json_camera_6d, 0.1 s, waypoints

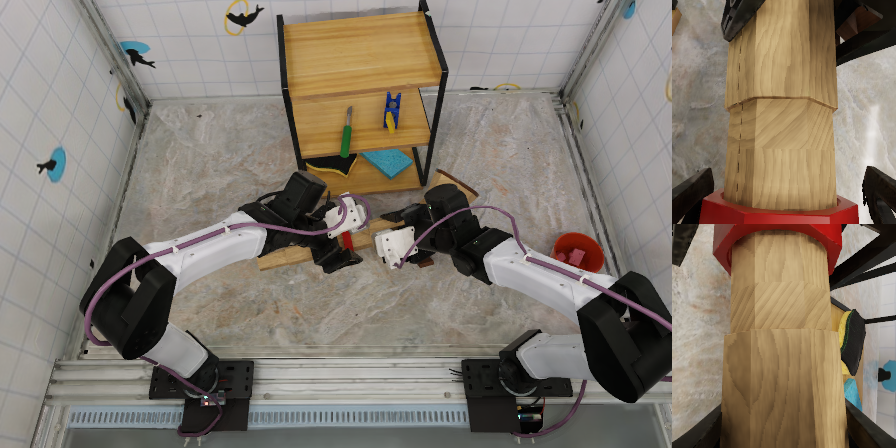R 107 11 941, -61 -10 78, -21 -94 -28, 54. L 30 38 938, 69 21 69, 26 82 -51, 81. Camera 951, -4 -49 -87
{"right": {"position": [0.107, 0.011, 0.941], "rotation": [-0.762, 0.331, -0.557, -0.205, -0.939, -0.277], "gripper": 0.054}, "left": {"position": [0.030, 0.038, 0.938], "rotation": [0.676, -0.530, -0.512, 0.260, 0.822, -0.507], "gripper": 0.081}}

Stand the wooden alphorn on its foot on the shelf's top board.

{"right": {"position": [0.109, 0.010, 0.943], "rotation": [-0.774, 0.319, -0.547, -0.191, -0.941, -0.278], "gripper": 0.041}, "left": {"position": [0.006, 0.042, 0.931], "rotation": [0.690, -0.517, -0.507, 0.250, 0.827, -0.504], "gripper": 0.082}}
